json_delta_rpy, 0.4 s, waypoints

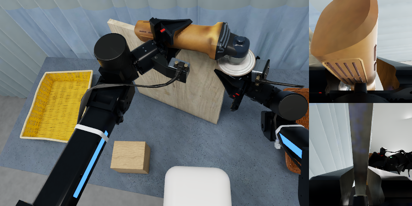R 486 -85 365, 40 85 33, -91 42 1, 17. L 512 -1 491, 61 -79 -1, -8 -7 99, 50. Camera 139 -18 881, 43 18 -88, 6 -98 -17

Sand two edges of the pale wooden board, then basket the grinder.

{"right": {"position": {"x": 1.1, "y": 0.6, "z": 0.9}, "rotation": {"roll": 0.6, "pitch": 0.7, "yaw": -0.1}, "grip": 0.00}, "left": {"position": {"x": 2.2, "y": 1.7, "z": -1.4}, "rotation": {"roll": 0.0, "pitch": 0.2, "yaw": 0.7}, "grip": 0.07}}
